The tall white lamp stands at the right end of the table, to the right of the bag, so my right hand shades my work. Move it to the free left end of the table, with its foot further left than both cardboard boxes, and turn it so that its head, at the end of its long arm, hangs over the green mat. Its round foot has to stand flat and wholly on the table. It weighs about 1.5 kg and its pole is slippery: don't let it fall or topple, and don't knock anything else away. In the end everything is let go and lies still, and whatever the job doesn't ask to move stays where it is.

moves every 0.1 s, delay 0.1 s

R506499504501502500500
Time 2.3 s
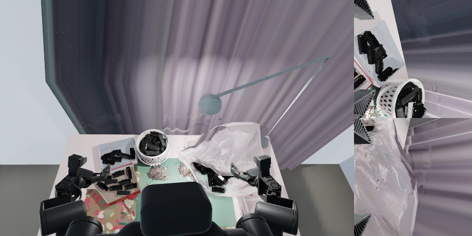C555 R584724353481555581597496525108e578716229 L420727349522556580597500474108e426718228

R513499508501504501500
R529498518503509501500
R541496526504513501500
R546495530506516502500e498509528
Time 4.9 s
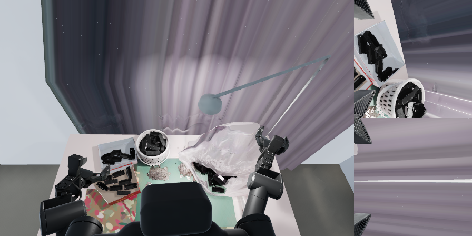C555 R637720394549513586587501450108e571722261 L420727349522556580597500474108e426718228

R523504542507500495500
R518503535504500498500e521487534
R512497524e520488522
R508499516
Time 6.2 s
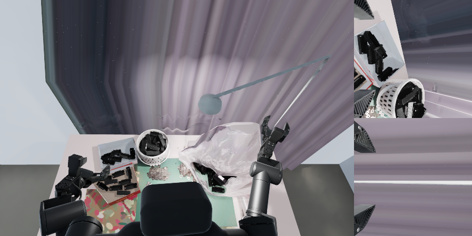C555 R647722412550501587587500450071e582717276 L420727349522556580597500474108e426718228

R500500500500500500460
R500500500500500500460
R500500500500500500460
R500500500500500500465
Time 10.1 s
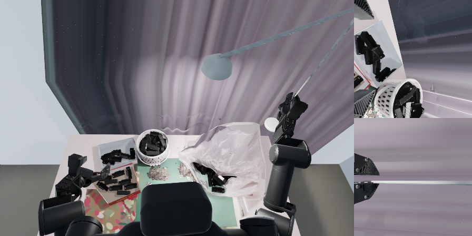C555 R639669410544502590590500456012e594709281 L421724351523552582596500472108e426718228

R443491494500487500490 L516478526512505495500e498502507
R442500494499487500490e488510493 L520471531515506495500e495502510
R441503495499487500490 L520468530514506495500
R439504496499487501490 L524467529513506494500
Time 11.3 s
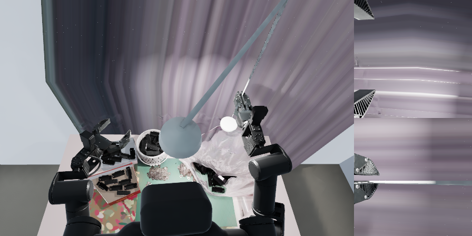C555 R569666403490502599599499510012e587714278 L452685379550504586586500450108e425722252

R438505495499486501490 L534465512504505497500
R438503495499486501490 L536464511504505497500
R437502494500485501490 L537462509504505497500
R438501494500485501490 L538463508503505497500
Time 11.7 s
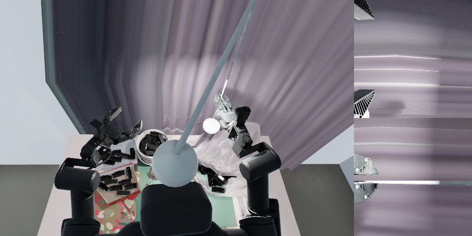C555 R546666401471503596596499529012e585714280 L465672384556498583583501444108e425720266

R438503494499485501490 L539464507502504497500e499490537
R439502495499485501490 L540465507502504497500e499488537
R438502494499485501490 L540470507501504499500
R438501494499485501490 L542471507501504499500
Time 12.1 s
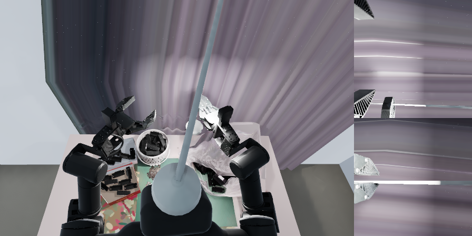C555 R522667398452504588588499548012e582713284 L480659388560495580580500440108e428717281

R442501494499486501490 L542473507500503500500
R445501494499487501490 L540477507499503500500e510482535
R456501494499490501490 L535481507e504483528
R464500495499491501490 L530488508
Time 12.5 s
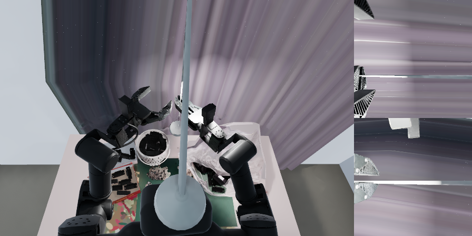C555 R502667395438504578578499562012e580712290 L496649391562495578578500438108e433711294

R476500497500494501490e500496508 L525493506499501501500
R483499499500496502490e502496506 L521496505e499489514
R491501500 L512499504e491491510
R496503501 L507502503
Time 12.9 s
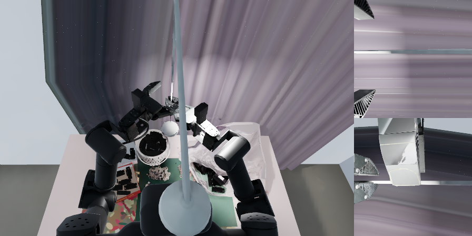C555 R495667394433503574574499567012e580711292 L504646394563495577578501437108e435707300

R498502501 L503502501
R498501500 L501502500e494497502
Le494498502
L498503501
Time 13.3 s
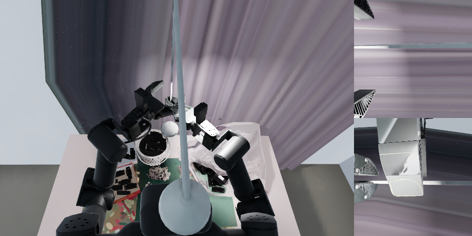C555 R495667395433503574574499567012e579710292 L505646394563495577577501437108e433706301

L499502500
L499502500
L499502500
L498501500
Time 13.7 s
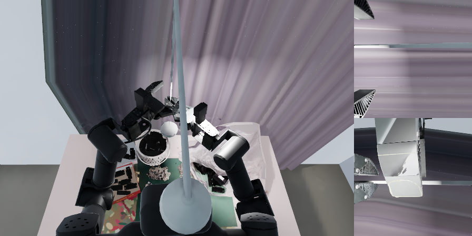C555 R495667395433503574574500567012e579711292 L505646394563496577577500437108e433706301

L499501500
hold
hold
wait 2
L497500503499500500460
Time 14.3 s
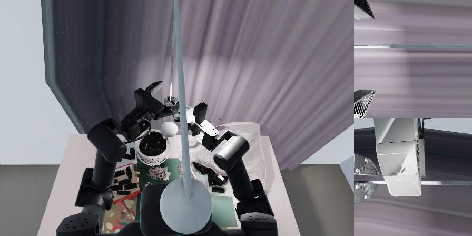C555 R495667395433503574574500567012e579711292 L505647394563496577577500437108e432706301

L494500505499500500460
L493499506499500500460
L495499504499500500460e483492504
L498500502500500501460e484493503
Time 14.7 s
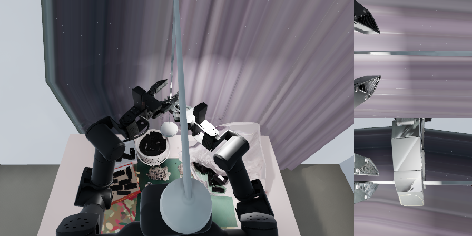C555 R495667395433503574574500567012e579711292 L503647395563496577577499437068e431706301

L498501502501499501460
L503500499500501500460
L502500499500501500463
L502500499500500500475
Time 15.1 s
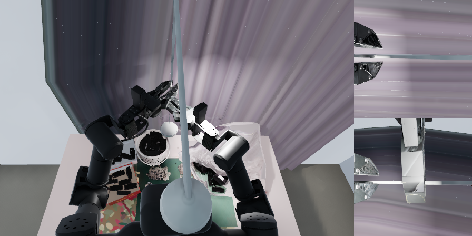C555 R495667395433503574574500567012e579711292 L503647396563497577577499437013e428704302

L501500500500500500488
L501500500500500500488
L500500500500500500488
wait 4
R500500500500500500540
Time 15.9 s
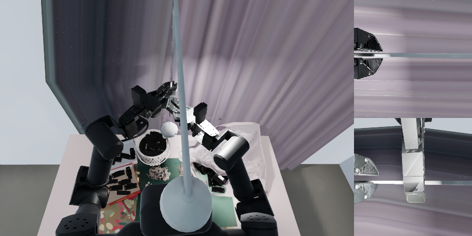C555 R495667395433503574574500567012e579711292 L503647396563497578578499437013e428704301

R501500500500500500540
R500507500498500498537 L501496499
R500515502496500497519 L499484497503500498490
R500509502498500499507 L498484498504500498490
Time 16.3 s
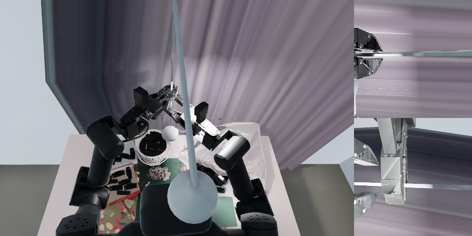C555 R495665394433502574574499567050e579710293 L503651396563501578578499437012e428705301

R500506501 L499489499
R500505500 L499496500
R499504500
R500502500
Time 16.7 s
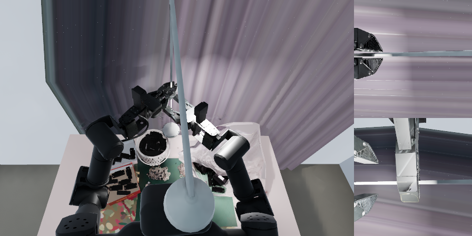C555 R495666395433503574574500567054e579711292 L503647396563497578578499437012e428704301

R504501495500500500540 L496501500500499501490
R509501491500501500540 L492500501500498501490
R520501482500502500540 L482500503500494500490
R529502475500502500527 L473499505500491500490
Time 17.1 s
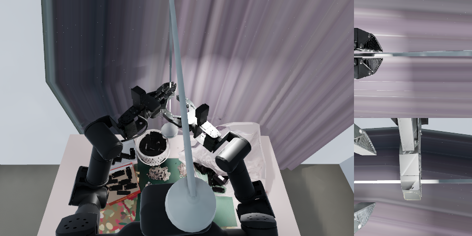C555 R497667392433503574574500567087e581711289 L501648396561498579579500439012e427704301

R536506473500504500515 L462501504500488500490e484502492
R539510474500506500507 L455501503500486500490e482502490
R541514477500508500500 L446501501500483500490
R542516480500509499500 L442499499500482500490
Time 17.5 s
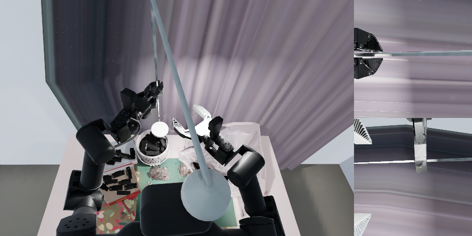C555 R512669381439502579579500561108e588714273 L482647397543497590590500457012e423706297

R539518485500510499500 L442502496500482500490
R537518489500511500500 L442502495500482500490
R529517492499509500500 L443502492500482500490e489505487
R524515494499507500500 L443502491500482500490e486503487
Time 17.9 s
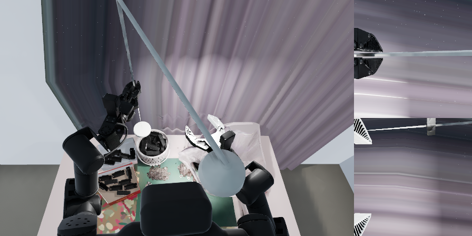C555 R526676376450503587587500550108e592715257 L459647395518497598598500482012e421709293

R516509497500505500500 L443502489500482500490
R510507498500504500500 L442502488500482500490
R505502499 L443504486499483500490e488502487
L444504485499483500490e483501486
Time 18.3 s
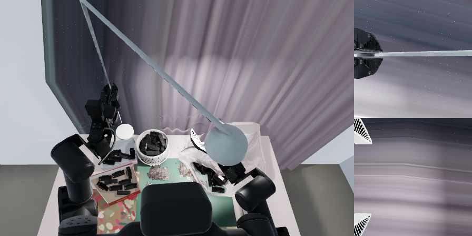C555 R531679375455503589589499545108e593715251 L436647390493497600600499506012e418710288

L444504484499483501490
R500498499e506497501 L444504483500483501490
R500498499e507496501 L446507482500484501490
L444509481499483501490e483502477
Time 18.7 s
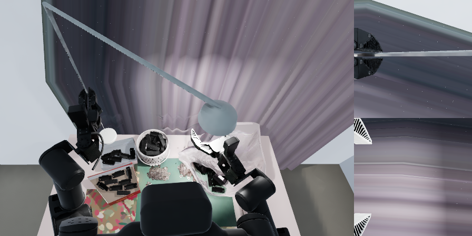C555 R531679375455503589589499545108e594714250 L414648383471497596596500529012e413711282

L444509479499484500490e481501474
L446511479499485501490
L447515477499486501490
L448518476499486501490
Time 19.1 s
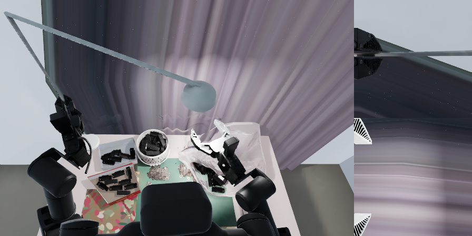C555 R531679375455503589589499545108e594714250 L392652375451497587587499549012e409713271

L451524476499488501490
L455529477498490501490
Re507496502 L461539479498492501490
Re508496502 L466546481498493501490
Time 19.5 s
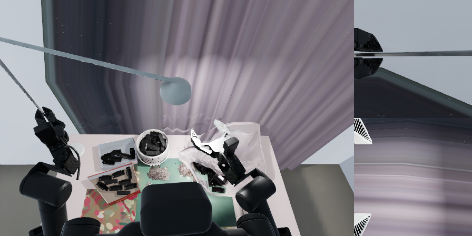C555 R531678375455502589589499545108e595714250 L376659366440496580580499560012e408715256

L476556486497496500490
L483560489497497500490
L491554493
L497549497
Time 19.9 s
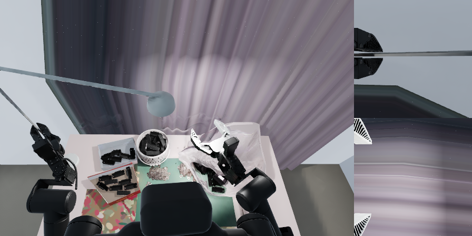C555 R531679375455503589589499545108e596713251 L365681360434497575575499566012e414716236

L500538499
L501530499
Re507496502 L501521500
Re507496502 L502516500
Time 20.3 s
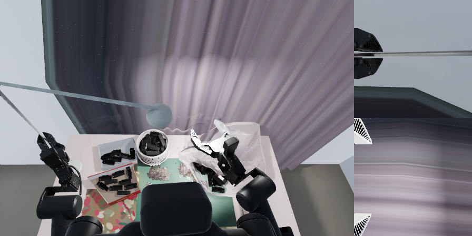C555 R531678375455502589589500545108e597713251 L365694360434498575575499566012e417716230

L502512500e494495493
L501511500e492494494
L501510502
L500509502
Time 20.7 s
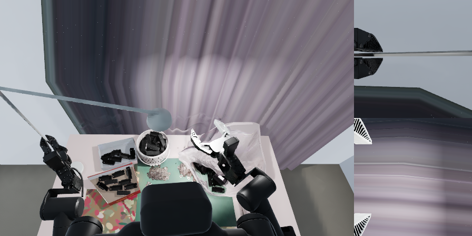C555 R531679375455503589589499545108e598712251 L365698360434498575575499566012e417715228

L498509504
L497511505
Re506496502 L499511504e493497500
Re506496502 L501511502497501501490e493496498
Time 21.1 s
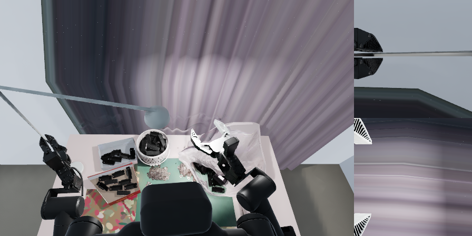C555 R531678375455502589589500545108e598712251 L364698361434495575575498566012e417715229

L502511501497501501490
L501511500497501500490
L501511500497501500490
L501511500497500500490
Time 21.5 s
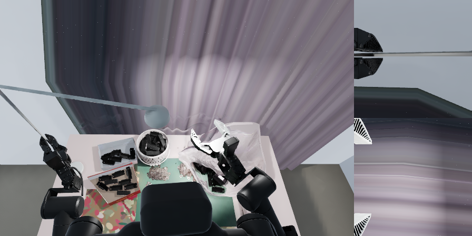C555 R531679375455503589589499545108e599711251 L364698361435495576576499565012e416715229

L501511500497500500490
L500510500
L500509500
L500508500
L500508500
L500508500498500499538
L500508500498500499538
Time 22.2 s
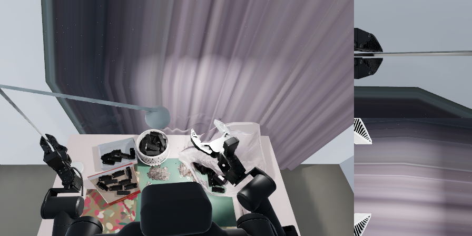C555 R531679375455503589589499545108e599711251 L364699362435496576576500565016e415714229

L500505500499500500533
L501499500500500500515
L500499500500500500505
hold
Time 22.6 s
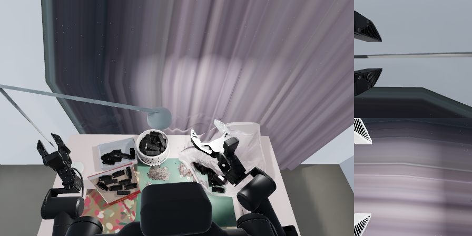C555 R531679375455503589589499545108e599711251 L364701362435497576576500565048e415714228

hold
hold
L504498495500500500540
L509497490500500500540
L518496478500500500540
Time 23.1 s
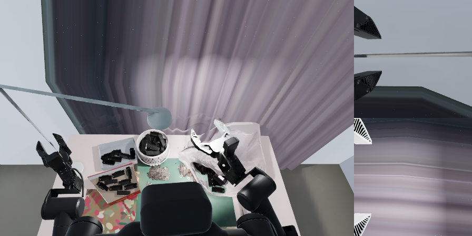C555 R531679375455503589589499545108e599711251 L366700361435497576576500565066e416714227

L525496468500500500532
L527496467500500500520
L526498470499500500511e503482467
L519499479e495483477
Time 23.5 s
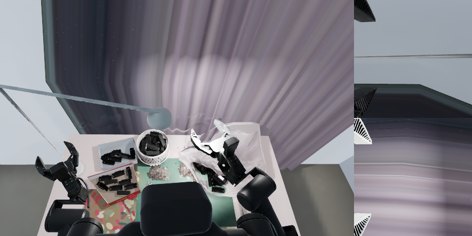C555 R531679375455503589589499545108e599711251 L375698348434497575575500566107e420710216

L514500488
L507500495
L503500498
hold
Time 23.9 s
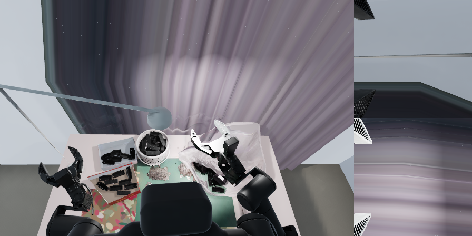C555 R531679375455503589589499545108e599711251 L379697345435497576576501565108e419706211

hold
hold
hold
hold
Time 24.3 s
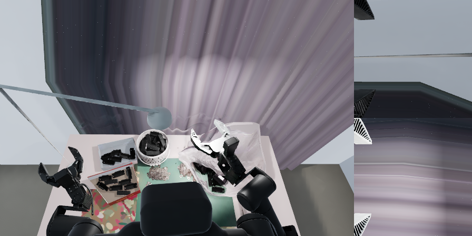C555 R531679375455503589589499545108e599711251 L379698345435497576576501565108e419706210

hold
hold
hold
hold
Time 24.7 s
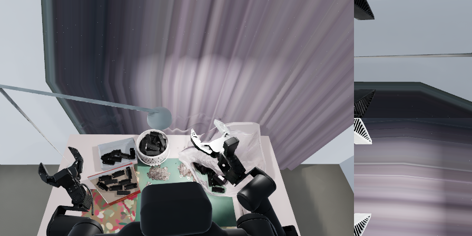C555 R531679375455503589589499545108e599711251 L379698345435497576576501565108e419706210

hold
hold
hold
hold
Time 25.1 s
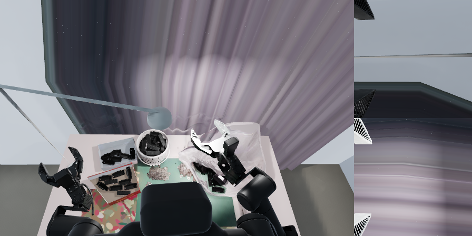C555 R531679375455503589589499545108e599711251 L379698345435497576576501565108e419706210

done
